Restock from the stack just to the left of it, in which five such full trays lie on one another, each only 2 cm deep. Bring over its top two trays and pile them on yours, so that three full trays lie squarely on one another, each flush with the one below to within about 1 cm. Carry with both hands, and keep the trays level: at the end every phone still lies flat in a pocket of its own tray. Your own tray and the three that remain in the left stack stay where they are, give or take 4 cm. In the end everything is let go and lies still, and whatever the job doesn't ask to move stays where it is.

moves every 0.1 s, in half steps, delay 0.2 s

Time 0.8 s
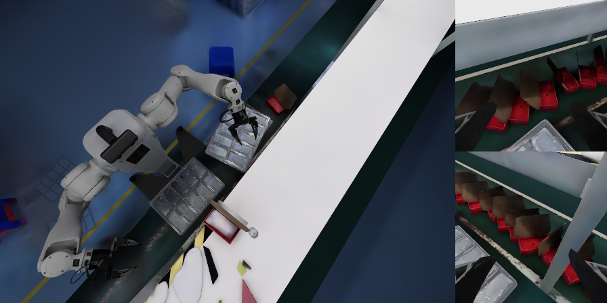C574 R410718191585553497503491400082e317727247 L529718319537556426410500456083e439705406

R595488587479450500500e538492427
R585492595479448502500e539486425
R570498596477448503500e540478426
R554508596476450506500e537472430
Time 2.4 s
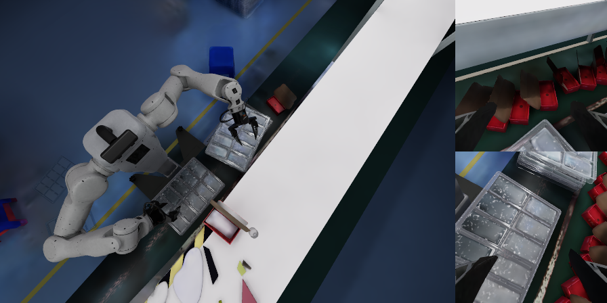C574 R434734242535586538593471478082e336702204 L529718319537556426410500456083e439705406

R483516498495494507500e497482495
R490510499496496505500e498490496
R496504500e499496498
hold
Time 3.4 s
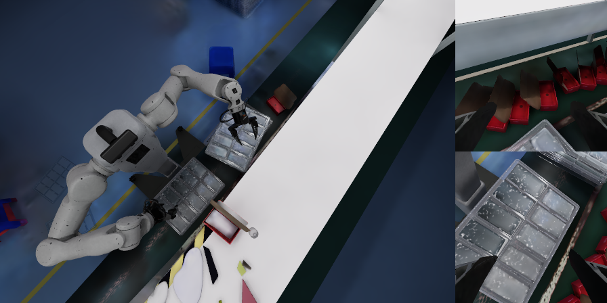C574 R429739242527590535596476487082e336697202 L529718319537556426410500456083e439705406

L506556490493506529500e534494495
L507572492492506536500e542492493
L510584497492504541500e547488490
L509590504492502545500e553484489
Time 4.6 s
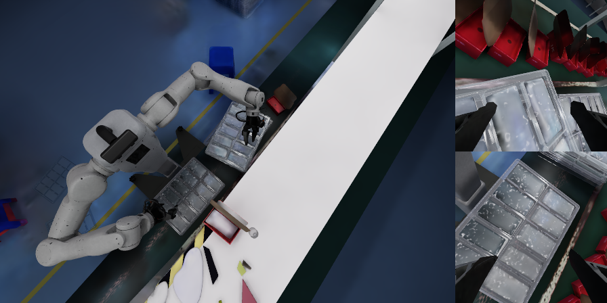C574 R429739242527590535596476487082e336697202 L535763335496563422443435450083e464694400

L543504604515480508500e524466489
L533498591514484504500e520472491
L530490568510486501500e512478493
L517490541507492501500e507486496
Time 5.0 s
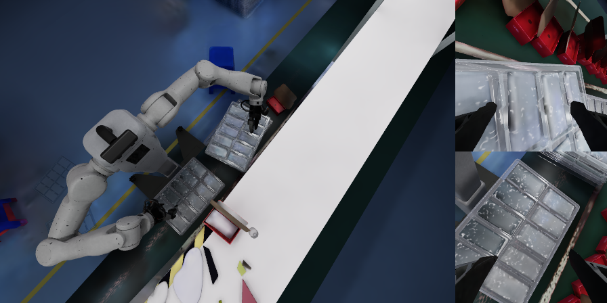C574 R429739242527590535596476487082e336697202 L543766357501570429457436436083e470688397

L509496516e502494499
hold
hold
hold
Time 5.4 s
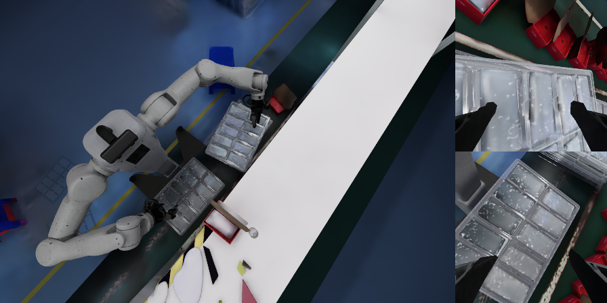C574 R429739242527590535596476487082e336697202 L546765364504573432460439432083e472685397

hold
L499502503503500501500e502492499
L499506510512504501500e509474495
L495516521525508500500e519452490
L496520534535510502500e527432479
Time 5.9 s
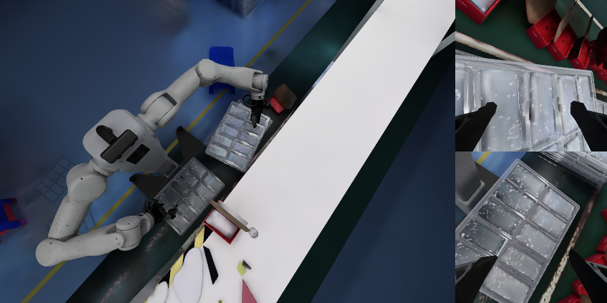C574 R429739242527590535596476487082e336697202 L546765365504574433460440431083e473683396

L490526553546510505500e533426469
L487530568550508505500e539420454
L487520585554506503500e539418442
L490510596556502502500e538426432
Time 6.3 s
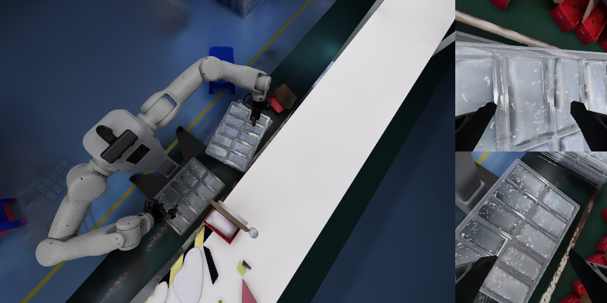C574 R429739242527590535596476487082e336697202 L546770372501589454457459420083e478671391

L494498599553500501500e536438428
L498488594547500499500e531454431
L501482577538498498500e521468443
L499486548522498499500e514482463
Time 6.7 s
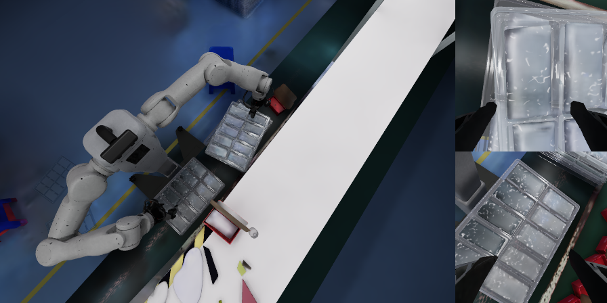C574 R429739242527590535596476487082e336697202 L545771391501599489456491411083e485657379

L497494520510500501500e505494484
L498500505
hold
hold
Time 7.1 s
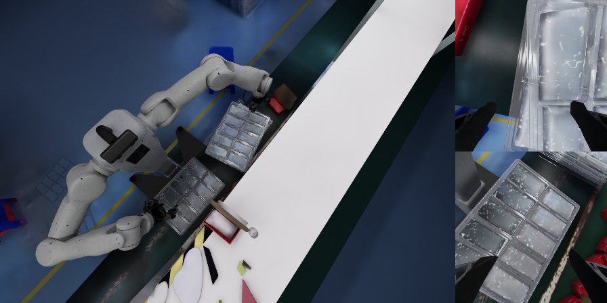C574 R429739242527590535596476487082e336697202 L545769399501600503457503410083e488653372

hold
R505500502502500499500e502502499
R521498509506498494500e512510498
R543498520510496490500e529522496
R564498534516492487500e549532494
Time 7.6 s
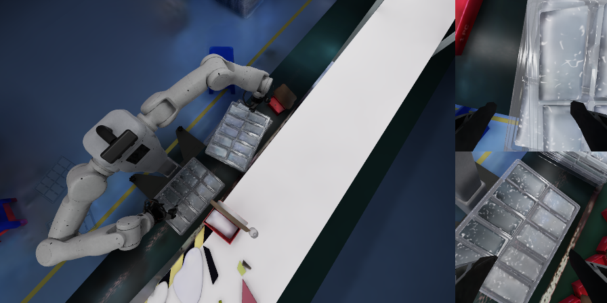C574 R430739243527589536596476487082e337698202 L545769399501600503457503410083e488653372

R582496547518488483500e569538493
R592494562518484483500e585538493
R599494578518478483500e602534495
R605494593517474482500e617526498
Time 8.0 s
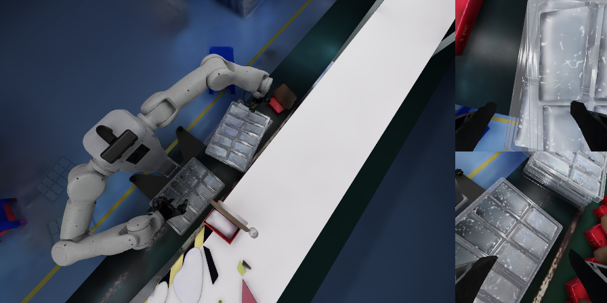C574 R444739251533582547594467491082e348704201 L545769399501600503457503410083e488653372

R603496610514470483500e630514505
R595502626509466486500e643498512
R585510636501462486500e648480522
R569522640493460488500e649462531
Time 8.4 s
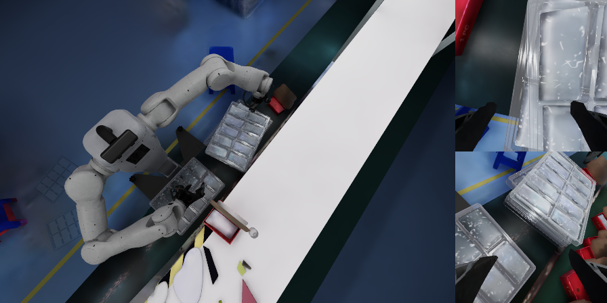C574 R465738272531571563589456505082e373709202 L546769399501600503457503410083e488653372

R554538634485460490500e645446545
R542552620478462489500e635432557
R533564598471462488500e622422566
R528574573466464487500e609418575
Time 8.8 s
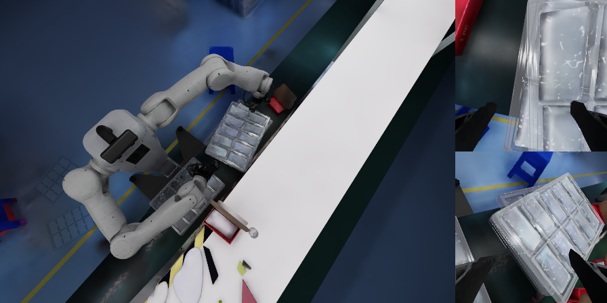C574 R478743302519572567579449533082e402701210 L546769399501600503457503410083e488653372

R529576546463468486500e591418580
R531574520460470485500e573422585
R536566499460474485500e559428584
R538556482462478484500e543436579
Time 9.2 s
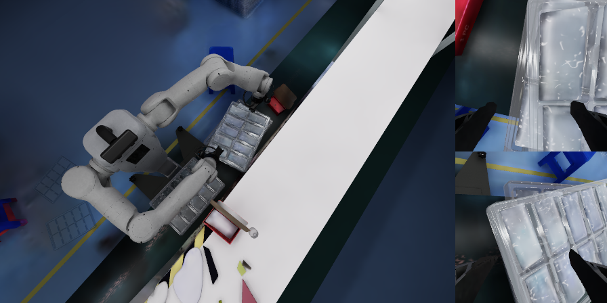C574 R483758317511585552562454564082e423685225 L546769399501600503457503410083e488653372

R540542474466482484500e531446570
R538528473473486487500e520458558
R531518477481490490500e514472543
R519508485489494492500e506484524
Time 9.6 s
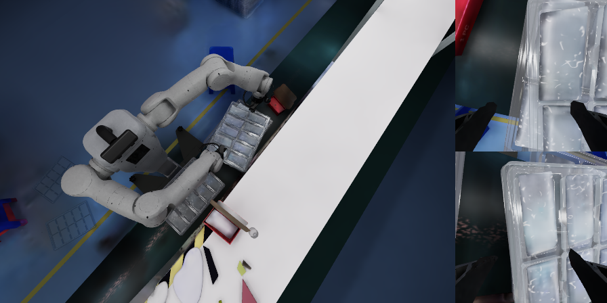C574 R490768314513594531546466582082e432673240 L546769399501600503457503410083e488653372

R508502493e503492510
R504498500
hold
hold
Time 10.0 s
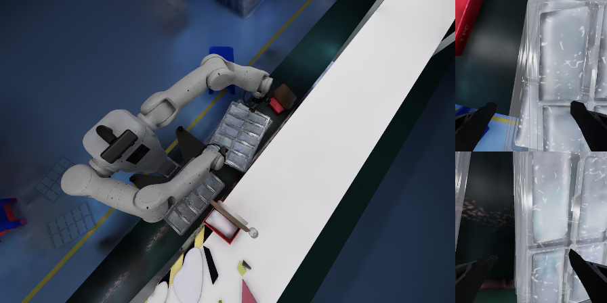C574 R493770311516596525541471586082e433670244 L546769399501600503457503410083e488653372

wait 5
R500512500500500500460 L498512501500500500460
R500524500500500500460 L498524501500500500460
R497530499499500503460 L496528500499500498460
R498528501499500503477e499538494 L497526499499500498478
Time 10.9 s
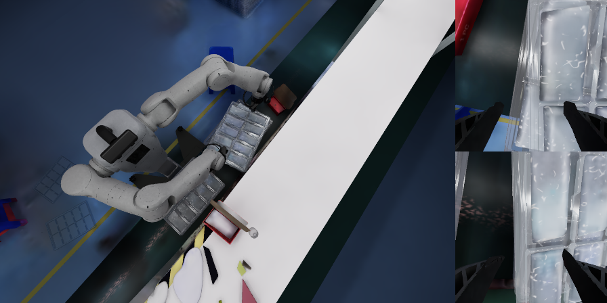C574 R494771311516595525541470586059e434671245 L545770399501600504457504410058e488654372

R500524500500500500490e499542489 L496524497498500501491
R497514504 L497516499
R498512501 L498516501
R500516500 L500516500
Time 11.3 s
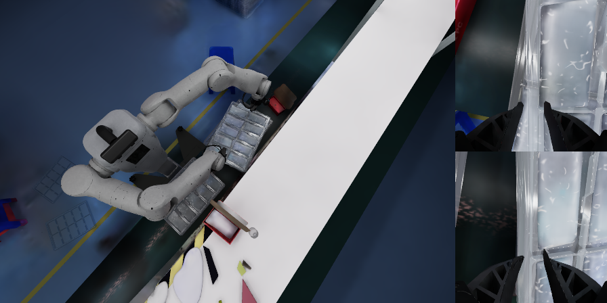C574 R493776312516596525541471587027e434677245 L545775399501600503457504410027e489657373

R500518500e497530495 L498518501
R500514500e495532491 L500514500
R498512501 L500512500
R498512501 L501512502
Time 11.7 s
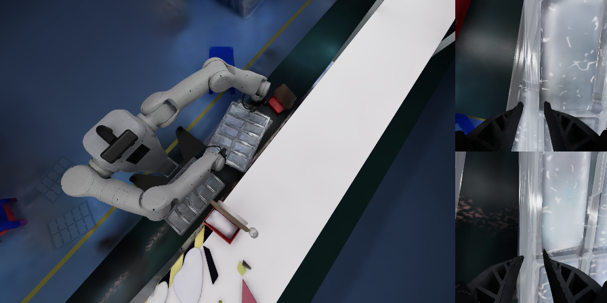C574 R493779311516596525541471587027e434680244 L545778399501600503457503410027e489659374

R499510498 L501512502
R499510498 L500510500
R500510500e494526494 L498508501
R498506501500500500473e494524494 L500504500500500500473
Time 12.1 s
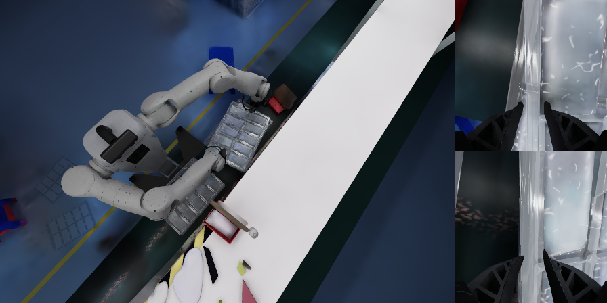C574 R493781311516596525541471586027e433683244 L545780399501600503457503410027e489661374

R497502504503502501473 L500502500500500500473
R500500500500500500486 L500502500500500500488
R500500500500500500487 L502500504500500500491
R500500500500500500487 L502500504500500500491
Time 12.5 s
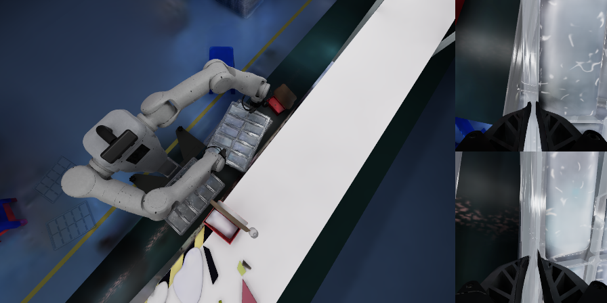C574 R493782312516596525541471586014e433685243 L545781399501600503457503410010e490662374

L501500502502500499491
R500496500 L501496502
R500490500 L501490502
R500480500 L501480502
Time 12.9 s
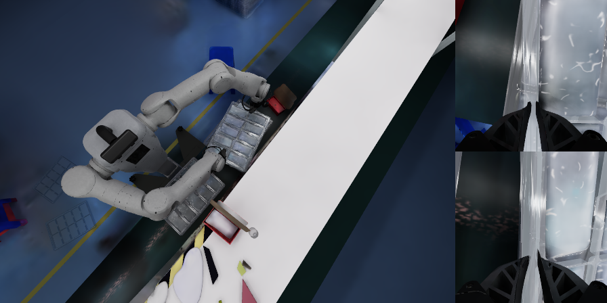C574 R493782312516596525541471586014e433685243 L545781399501600503457503410010e489662374

R502472499 L504472500
R504480498e497502490 L506478499
R504492498e496510493 L506490499
L504496503
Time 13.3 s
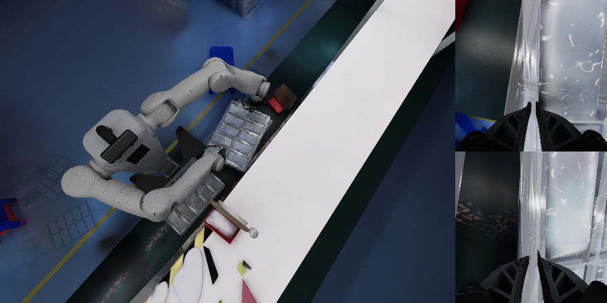C574 R493779312516596525541471586014e433684242 L544778399501600503457503410010e489659374

L504496503
L503496501
L503496501
L503498501
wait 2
R491500491 L495498491
R483500482 L490498481
R480500479500502500490 L488498477499502498491
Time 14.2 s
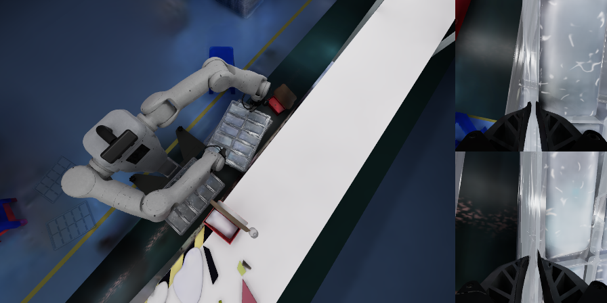C574 R493778311516595525541470586014e432685241 L544777399501600503457503410010e489658373

R480500479 L488498477
R477500478 L485500476
R479500477 L485500476500502500491
R478502480498502501490e486506474 L486498478
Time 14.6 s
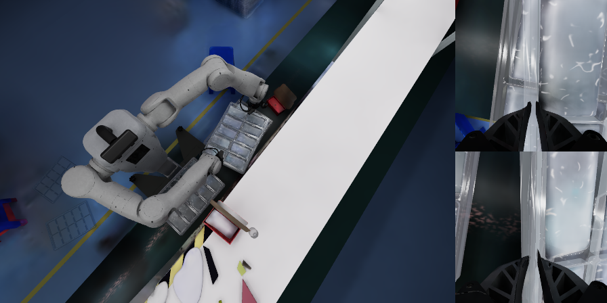C574 R489778307516595525542470586014e430684236 L541777394501600503456503410010e488655372

R481502481e487506475 L487498480
R479502482 L487498480500502500491
R478502480500502500490 L487498475
R477502478 L487498475499504498491
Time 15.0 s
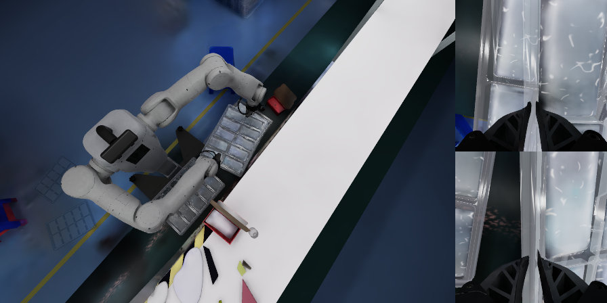C574 R485778303516596525543471585014e427684230 L538777390501600503456503410010e488651371

R477502478 L485500476
R477500478 L485500476
R477500478499502498490 L485498476
R478502480 L486498478502502499491
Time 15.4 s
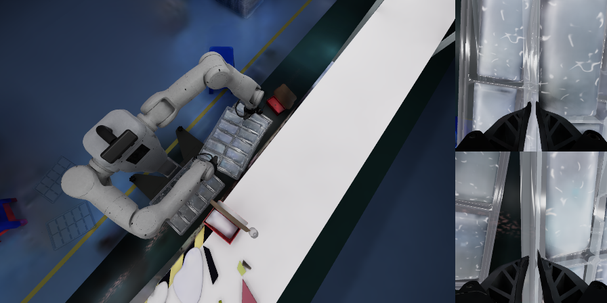C574 R480778299516596525544471585014e424684225 L535777385501600502454503411010e487648370

R479502482 L487500480
R479500482500502500490 L486500478
R478500480 L488498477500504500491
R477502478 L487498475
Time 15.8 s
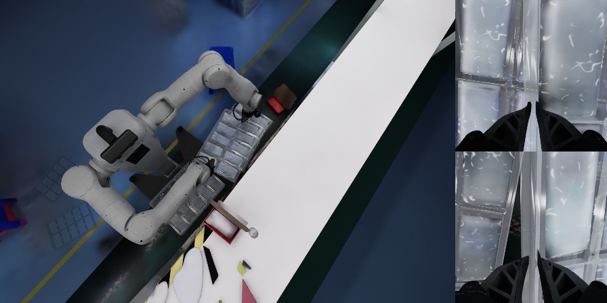C574 R476778295517595524545470584014e421683221 L531777380501600503453503412010e486646368

R479502477 L487498475
R477502478498502501490 L487498475
R477502478 L488498474499502498491
R477502478 L487500475
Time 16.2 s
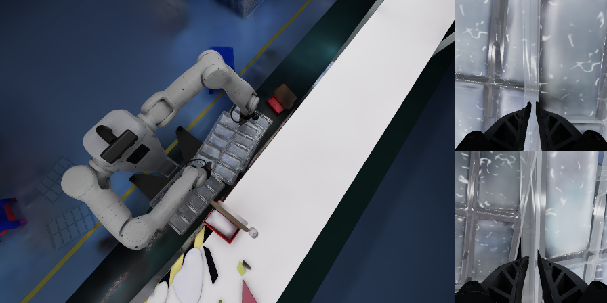C574 R472778291517595525546470584014e418682217 L528777376501600503452503412010e486644367

R478502480 L487500475
R478502480500502500490 L489498476500504500491
R477502478 L488498474
R477502478 L487498475
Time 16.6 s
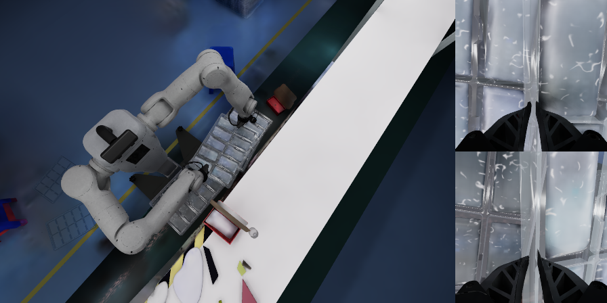C574 R468778287517595524547470583014e414681213 L525777371501600503451503413010e485642366

R477502478 L485498476
R477502478498502501490 L487498475501502497491
R475502479 L487500475
R475502479 L487500475499504498491
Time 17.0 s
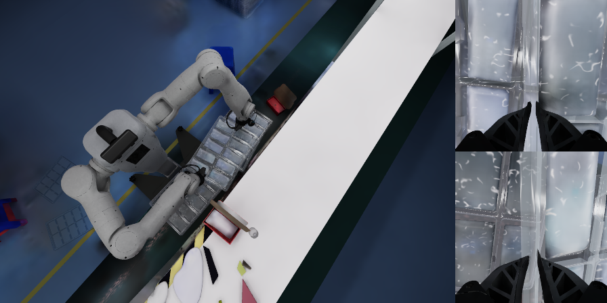C574 R464778283518595524548470583014e410680209 L522777366501600503450503413010e485640365

R478502480500502500490 L487498475
R478502480 L488498477
R477502478 L487498475
R477502478500502500490 L487498475
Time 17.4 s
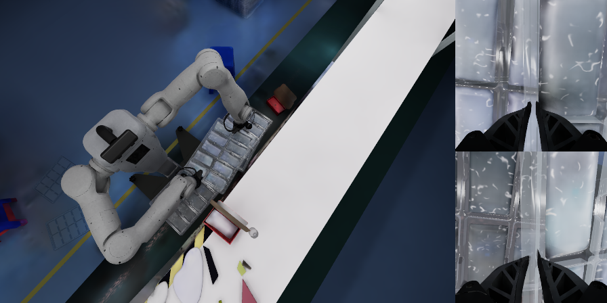C574 R459778279518595524549470582014e406678206 L519777361501600503449503414010e484639364

R475502479 L487498475500502500491
R475502479 L487500475
R475502479498502501490 L487500475502504499491
R475502479 L485500476
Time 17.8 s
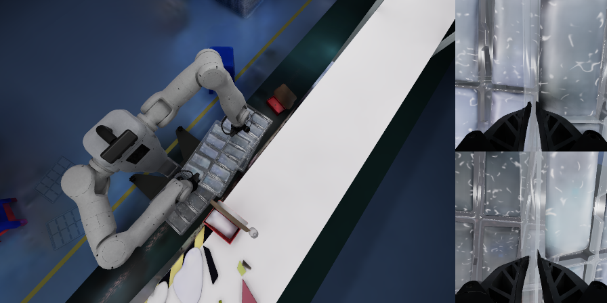C574 R455778275519595524550470581014e401677203 L515777356501600502448503414010e484638362

R478502480 L486500478
R478502480500502500490 L486500478
R475502479 L485500476500502500491
R473502480 L483500477
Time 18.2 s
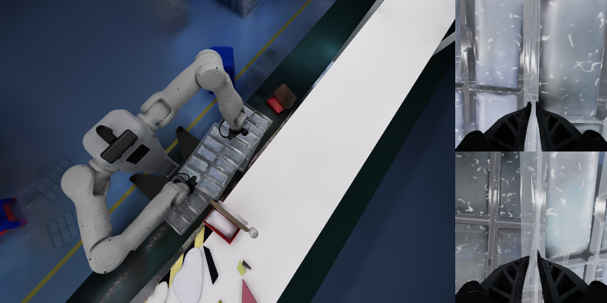C574 R451778271519595523551470581014e396676200 L512777352501600503447503415010e484637361

R475502479e479486491 L483500477499502498491
R475502479498502501490e480486493 L485500476
R475502479 L485500476500502500491
R475502479 L485500476
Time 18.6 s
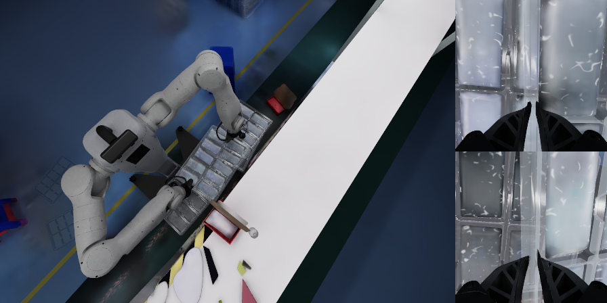C574 R447778267519595523552470580014e391675198 L509777347501600503446503416010e484636360

R476502481501502502490 L485500476500502500491
R476502481 L485500476
R475502479 L485500476502504499491
R475502479 L483500477
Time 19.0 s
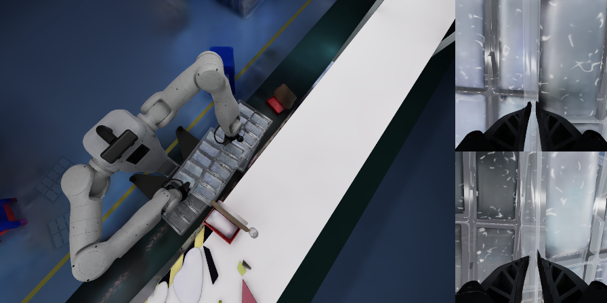C574 R443778263519595523553470580014e385673196 L506777342501600502445503416010e484636358

R476502481500502500490 L483500477
R476502481 L483502477
R476502481 L483502477500502500491
R476502481498502501490 L483500477
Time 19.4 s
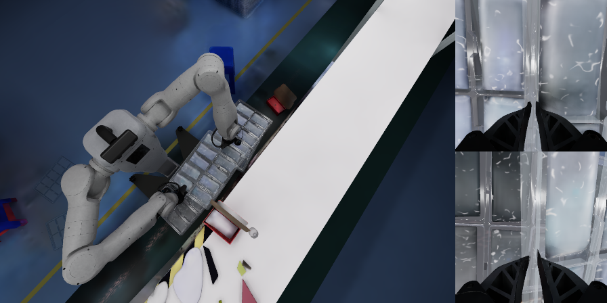C574 R438778258520595523554470579014e379672194 L502777337501600503444503417010e485636356

R476502481 L484500479
R476502481 L484500479500502500491
R475502479501502502490 L483500477
R475502479 L483500477500504500491
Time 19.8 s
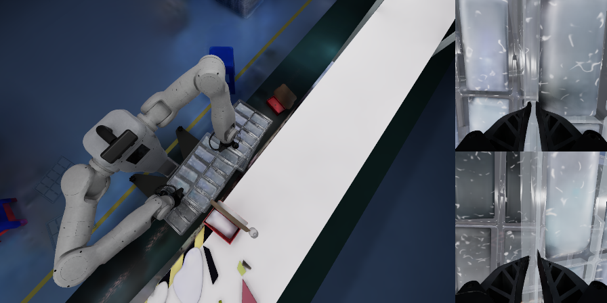C574 R434778254520595522554471579013e373672194 L499777332501600503443503418010e485636355

R475502479 L483502477
R475502479500502500490 L483502477
R476502481 L483500477
R476500481500502500490 L484500479501502497491
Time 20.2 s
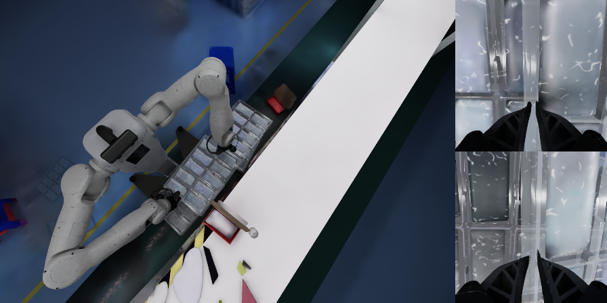C574 R430778250520595522555470578013e365671193 L496777327501600502442502419010e486636353

R477500483 L484500479
R475502484499502503490 L483502482
R476502481 L484502479502502499491
R475502479500502500490 L483500477
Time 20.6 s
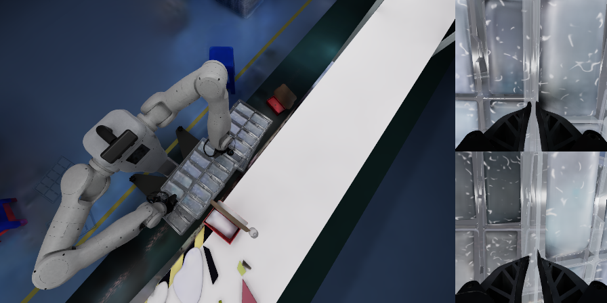C574 R426778246521595522556470577013e357671194 L493777322502600502441503419010e487637350

R476502481 L483500477500502500491
R476502481501502502490 L482500480
R478502480 L482500480500502500491
R477502478498504501490 L483502477
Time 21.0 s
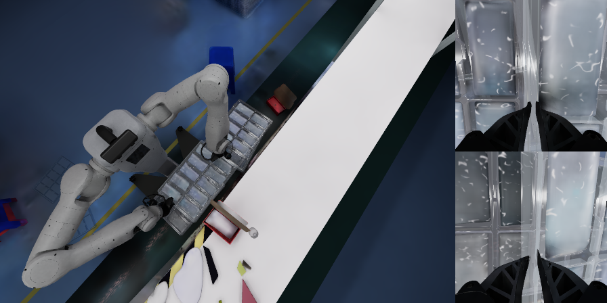C574 R421778242521595522557470576013e350671195 L489777317502600502440503420010e488637347

R477502478 L483502477502502499491
R476502481 L482500480
R478502480 L482500480500504500491
R478502480500502500490 L482502480e507512496
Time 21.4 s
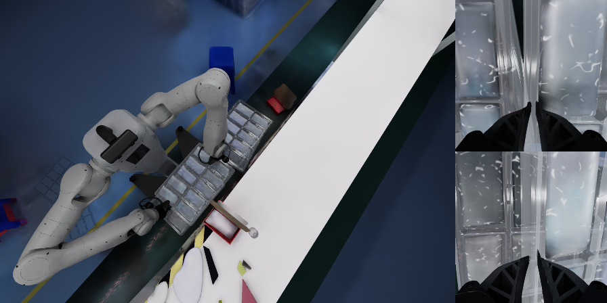C574 R417778238521595521559471575013e341672197 L486777312502600502439503421010e488638344

R477502478 L481502481e508514498
R479502477 L481502481
R479502477500504500490 L481500478502502499491
R479502477 L483500477
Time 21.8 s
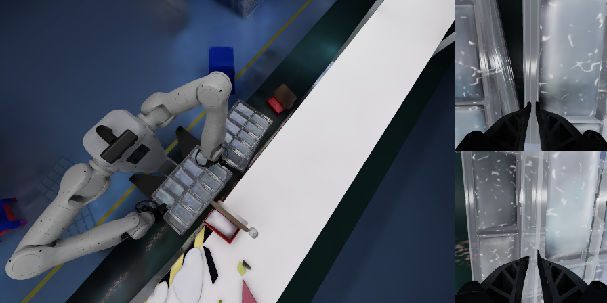C574 R412778235521595521559470575013e333675201 L483777308502600502438503422010e489640341

R480502479 L482500480e509516500
R481502478 L482502480e512522505
R479504477498502501490 L481504478501502502491
R478504476 L481504478
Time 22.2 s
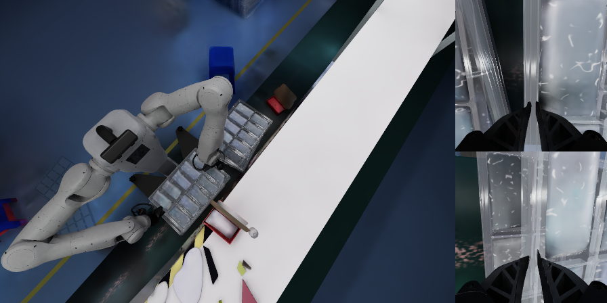C574 R408778231522595521560470574013e324678206 L479776303503600503437504423010e490642339

R480504475498502501490 L481502478
R483502477 L485502481e510522501
R485510481498504501490 L486510483e514530506
R485516481 L485518485498500501491
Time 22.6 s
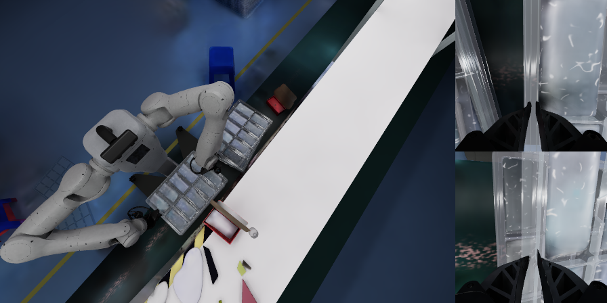C574 R404778227521595521561470574013e318682210 L476777298502600503436504423010e491645336

R487524489 L489524492
R492530493 L494526497
R493532495 L495528498e513538500
R490528494 L494526497e514538504
